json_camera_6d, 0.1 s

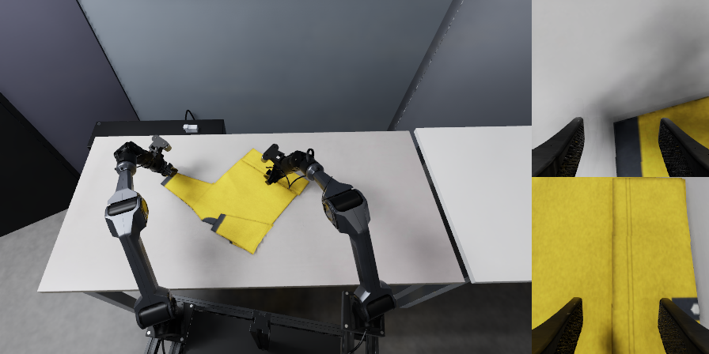R 22 -22 1161, -47 14 87, 61 -66 44, 56. L -384 -38 1177, 32 17 93, 79 50 -36, 55. Camera 1013, -1 -54 -84
{"right": {"position": [0.022, -0.022, 1.161], "rotation": [-0.636, -0.739, -0.223, 0.610, -0.658, 0.441], "gripper": 0.056}, "left": {"position": [-0.384, -0.038, 1.177], "rotation": [0.523, -0.852, -0.022, 0.791, 0.496, -0.358], "gripper": 0.055}}

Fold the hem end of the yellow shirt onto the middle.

{"right": {"position": [0.019, -0.021, 1.163], "rotation": [-0.636, -0.739, -0.222, 0.610, -0.658, 0.442], "gripper": 0.034}, "left": {"position": [-0.387, -0.031, 1.177], "rotation": [0.501, -0.866, -0.008, 0.810, 0.472, -0.347], "gripper": 0.034}}
